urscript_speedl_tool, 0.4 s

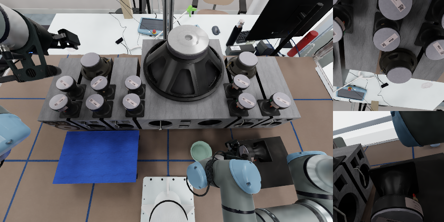R 351 624 52, 82 52 25, 13 26 -96, 87. L -332 315 348, -16 80 58, -96 0 -27, 87. Camera 811, 1 92 39, 100 -1 0

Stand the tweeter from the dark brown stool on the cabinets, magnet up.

speedl(in_tool([0.000, 0.002, 0.034, 0.00, 0.00, 0.00]), a=5) # right
rq_move(0) # right
speedl(in_tool([0.000, 0.000, 0.000, 0.00, 0.00, 0.00]), a=5) # left
rq_move(0) # left
